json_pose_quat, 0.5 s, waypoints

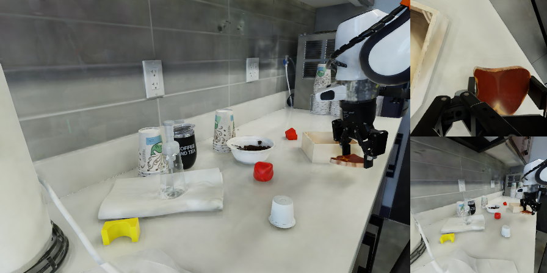R 282 -114 52, -7 -15 -99, -91 41 0, 65. Camera 71 535 314, 76 -57 -31, -61 -79 -4
{"arm": {"position": [0.282, -0.114, 0.052], "rotation": [0.074, 0.542, -0.836, 0.045], "gripper": 0.065}}

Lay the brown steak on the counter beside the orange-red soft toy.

{"arm": {"position": [0.318, -0.033, 0.155], "rotation": [0.066, 0.651, -0.754, 0.056], "gripper": 0.025}}
